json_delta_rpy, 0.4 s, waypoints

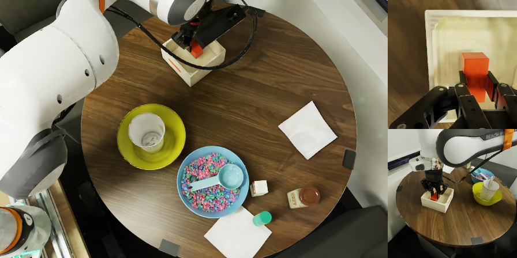R 670 221 48, -3 0 -100, -97 -23 3, 28. Camera 442 -228 827, 14 27 -95, 89 -46 0

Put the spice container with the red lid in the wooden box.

{"arm": {"position": {"x": 1.4, "y": 0.7, "z": -6.6}, "rotation": {"roll": -0.3, "pitch": -2.0, "yaw": -0.2}, "grip": 0.44}}
